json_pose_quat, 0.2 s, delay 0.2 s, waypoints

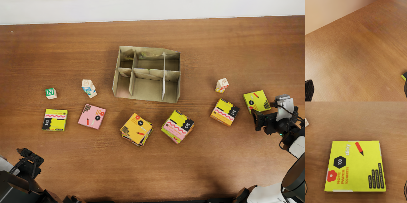R 323 -390 48, 80 17 -58, 19 -98 -2, 100. L 135 429 175, 52 70 -50, 80 -60 0, 100. Camera 32 33 899, 37 -2 -93, -3 -100 1
{"right": {"position": [0.323, -0.390, 0.048], "rotation": [0.052, -0.884, -0.083, -0.458], "gripper": 0.100}, "left": {"position": [0.135, 0.429, 0.175], "rotation": [0.224, -0.773, -0.389, -0.448], "gripper": 0.100}}

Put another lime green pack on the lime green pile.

{"right": {"position": [0.358, -0.381, 0.018], "rotation": [0.056, -0.886, -0.084, -0.453]}, "left": {"position": [0.135, 0.429, 0.174], "rotation": [0.225, -0.773, -0.388, -0.447]}}
